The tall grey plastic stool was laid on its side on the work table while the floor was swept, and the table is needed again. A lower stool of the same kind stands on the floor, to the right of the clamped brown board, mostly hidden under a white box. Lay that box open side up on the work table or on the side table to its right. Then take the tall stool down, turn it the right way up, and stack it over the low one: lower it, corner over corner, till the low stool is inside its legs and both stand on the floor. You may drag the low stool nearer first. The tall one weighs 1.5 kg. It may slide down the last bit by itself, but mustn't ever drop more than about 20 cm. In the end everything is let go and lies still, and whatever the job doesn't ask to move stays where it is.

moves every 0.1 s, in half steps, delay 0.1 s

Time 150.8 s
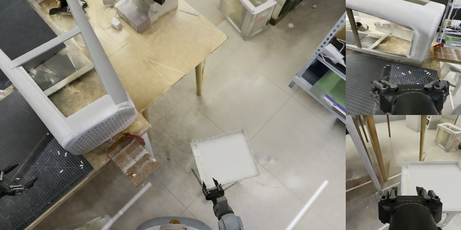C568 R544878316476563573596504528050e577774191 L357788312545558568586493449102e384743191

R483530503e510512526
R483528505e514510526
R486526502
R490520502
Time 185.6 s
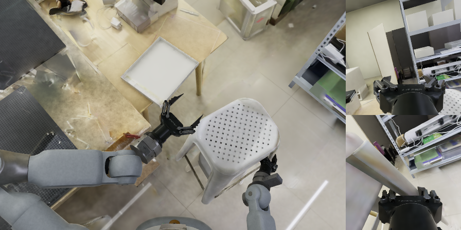C568 R615840347541546579563548439058e582778201 L518715352570515570567519429091e382675288

R499582496e503508521
R499582496e505508523
R499582496
R501582496
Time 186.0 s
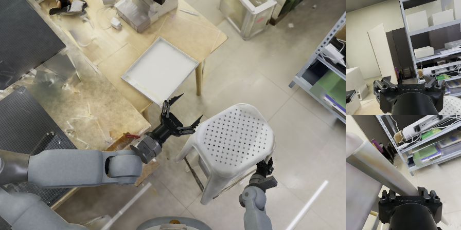C568 R615856347541546579563549439058e580780207 L518715352570515570567519429091e382675288

R499584494
R499584494
R499582494
R499584496e499510542
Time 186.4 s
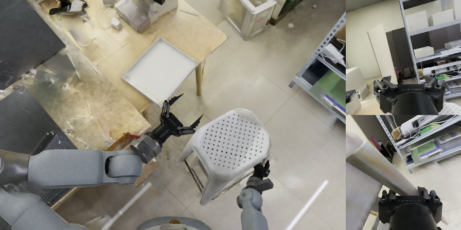C568 R616869347541546579563549439058e579782213 L518715352570515570567519429091e382675288

R496584497494500501490e501510549
R496568497492498499490
R497568495492500497490
R492576501492500497490
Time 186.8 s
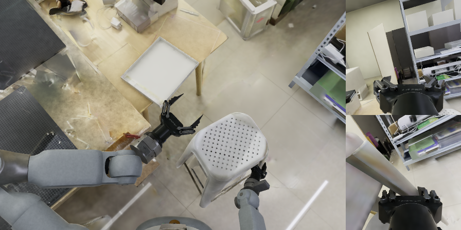C568 R616883347542547578563546438058e577785222 L518715352570515570567519429091e382675288

R490558498492500499490
R494554497492500499490
R496554501492498497490e500502553
R494556501490498496490e499500557
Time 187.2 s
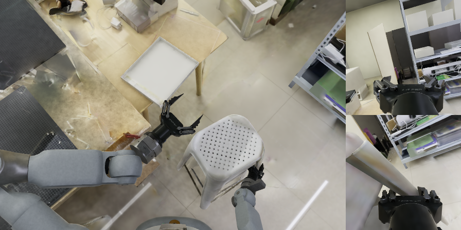C568 R615893348543549576564543436058e575786231 L518715352570515570567519429091e382675288

R492538497492498499490
R497532495
R496530499496500499490
R494532497
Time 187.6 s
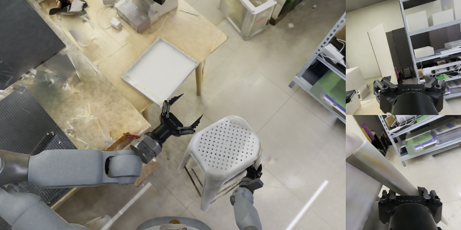C568 R615898349543550575565541435058e574786239 L518715352570515570567519429091e382675288

R495530495494500499490
R495526493494500499490
R495522495
R495520495
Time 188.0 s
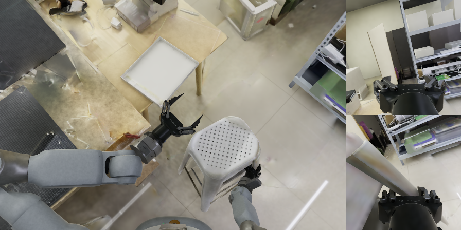C568 R614901349544551574565539435058e573786244 L518715352570515570567519429091e382675288

R495520495494500499490
R495522493
R495518495
R495514493
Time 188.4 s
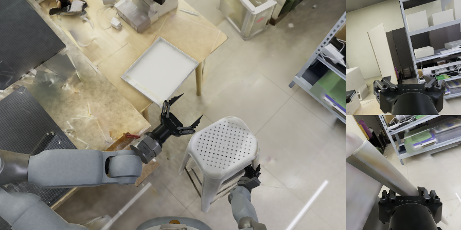C568 R614903350544551573565538434058e572785247 L518715352570515570567519429091e382675288

R497510491
R497508493
R497508493
R497508493
R497506493
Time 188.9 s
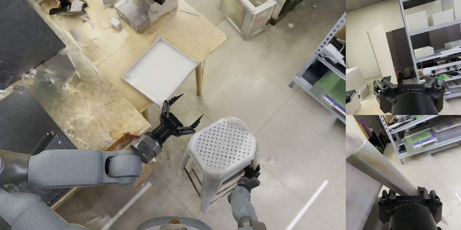C568 R614904349544552573565537434058e572785248 L518715352570515570567519429091e382675288

R497504495
R498504498
R498504498
hold
